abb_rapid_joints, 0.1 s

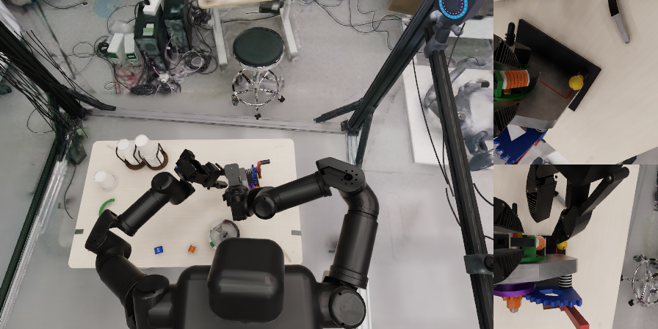R joints 82 -160 -65 -123 -143 -13 -71, 394 45 181, 49 9 -87, 19 -98 0, 17. L joints 139 132 129 -108 164 4 68, 444 78 146, 11 -54 -83, 65 -60 47, 33. Camera 48 -5 1288, 38 0 -93, 0 -100 -1
T_ROB_R: MoveAbsJ [81.7,-160.0,-65.3,-122.7,-143.2,-12.7,-71.0], vmax, fine, tool0;
T_ROB_R: g_MoveTo 17.4;
T_ROB_L: MoveAbsJ [138.6,132.4,129.4,-107.6,163.9,4.2,67.7], vmax, fine, tool0;
T_ROB_L: g_MoveTo 32.9;

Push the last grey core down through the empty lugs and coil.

T_ROB_R: g_MoveTo 16.6;
T_ROB_L: MoveAbsJ [141.5,128.4,130.0,-109.8,158.7,10.4,59.6], vmax, fine, tool0;
T_ROB_L: g_MoveTo 33.5;
